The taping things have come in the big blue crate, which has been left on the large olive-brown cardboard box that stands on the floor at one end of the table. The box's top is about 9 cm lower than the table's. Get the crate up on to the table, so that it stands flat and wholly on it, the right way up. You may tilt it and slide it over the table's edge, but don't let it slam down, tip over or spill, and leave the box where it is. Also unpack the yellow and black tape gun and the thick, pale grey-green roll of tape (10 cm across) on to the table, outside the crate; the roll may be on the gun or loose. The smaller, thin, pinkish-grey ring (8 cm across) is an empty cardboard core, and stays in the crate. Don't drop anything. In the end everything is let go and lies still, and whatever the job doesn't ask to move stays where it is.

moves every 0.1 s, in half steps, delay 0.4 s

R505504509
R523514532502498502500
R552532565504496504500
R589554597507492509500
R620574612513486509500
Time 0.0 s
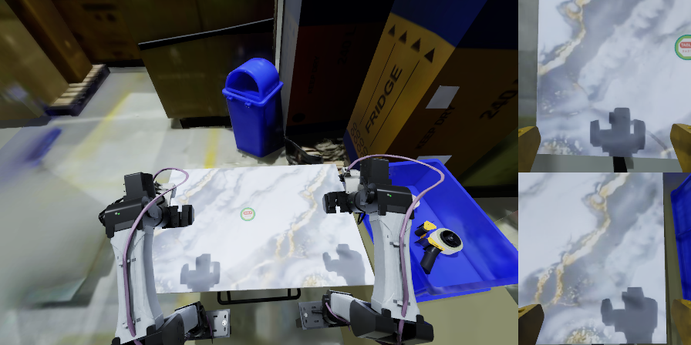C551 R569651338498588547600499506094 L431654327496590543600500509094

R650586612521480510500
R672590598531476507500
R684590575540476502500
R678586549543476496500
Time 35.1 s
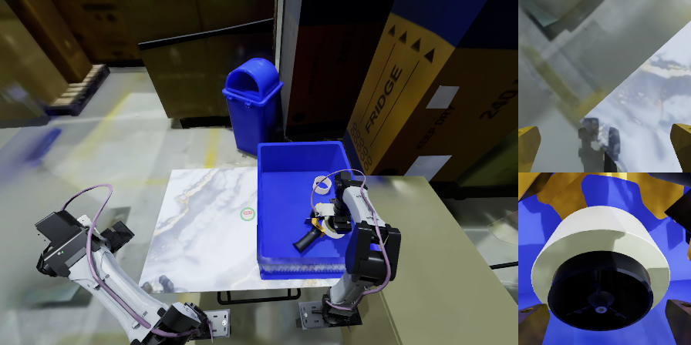C551 R584704347518598501505498600086 L387656304460586532562500578094

R497520490492500501500
R499518492492500499500
R500510496
hold
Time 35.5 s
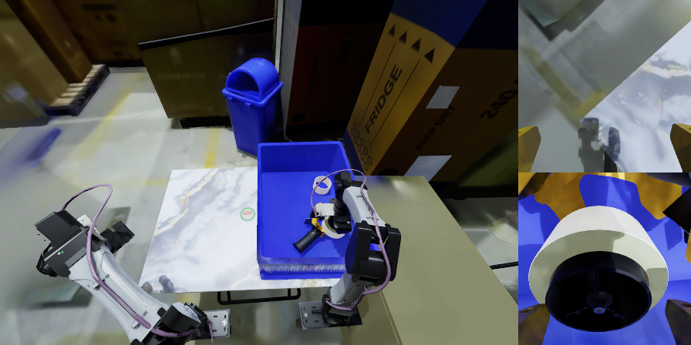C551 R584704347518598501505498600086 L387656304460586532562500578094

hold
hold
R500498498500502500460
R500500498500502500460
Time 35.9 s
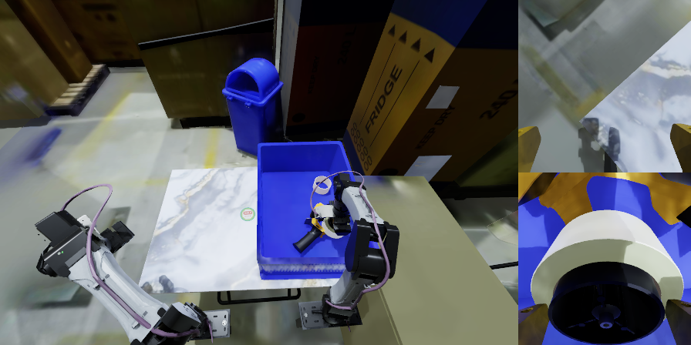C551 R584707346517598498505501600086 L387656304460586532562500578094

R500500498500500500460
R500498500500500500460
R500500500500500500460
R478498500
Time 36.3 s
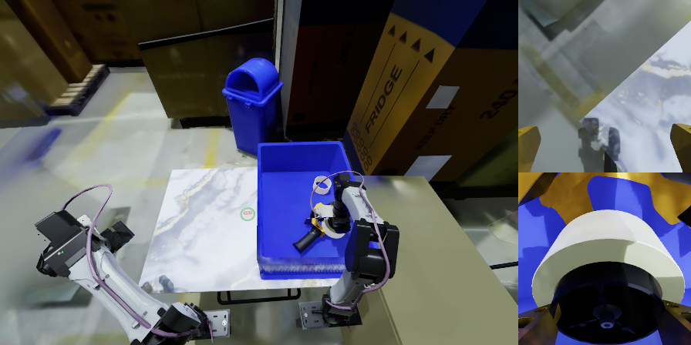C551 R584707346517598498505502600068 L387656304460586532562500578094

R460498498
R450498499
R452500500
R446502501501500508490
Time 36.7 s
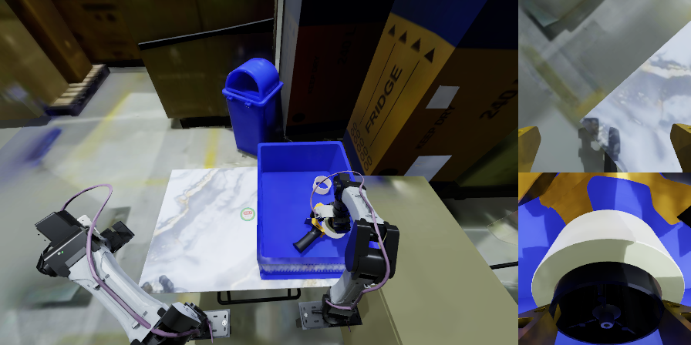C551 R584707346517598498505502600069 L387656304460586532562500578094

R440506500501498512490
R436506502501498514490
R438506502501496514490
R446502501501498514490
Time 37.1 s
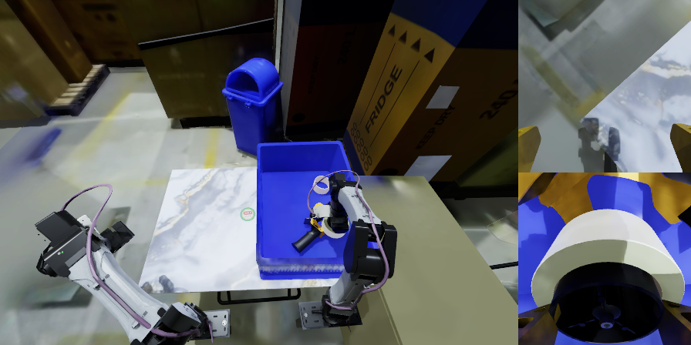C551 R583705345524597497507502600069 L387656304460586532562500578094

R456500500501500512490
R458498502501498510490
R456498502501496510490
R459498504501494512490
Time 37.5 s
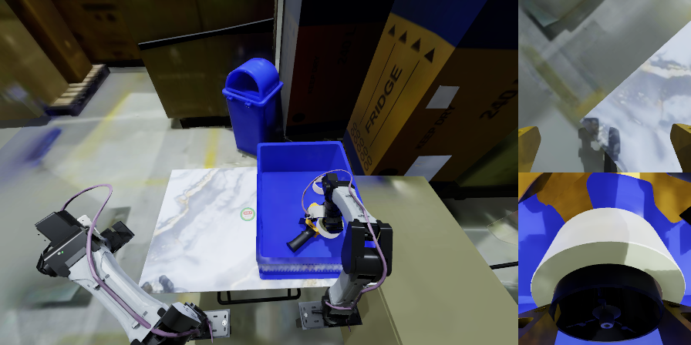C551 R577706345523597497506502600069 L387656304460586532562500578094

R459500504503494512490
R459500504503492514490
R461500504503492514490
R461500504503492514490
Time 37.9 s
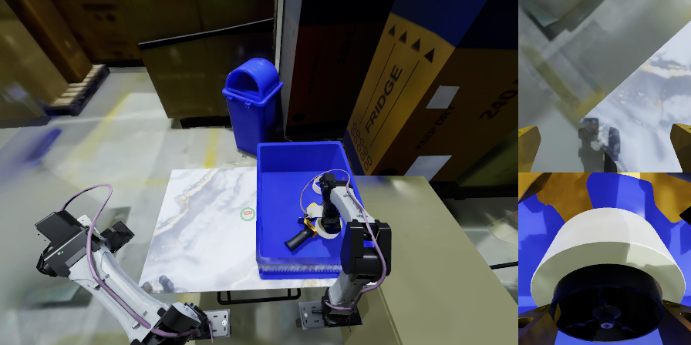C551 R576706345524597496509502600068 L387656304460586532562500578094

R461500504503492514490
R461500504503494514490
R461500504503494514490
R461500504503494514490
R466500503503494514490
R486498503501496508490
R492496501501498508490
R492496501501498508490
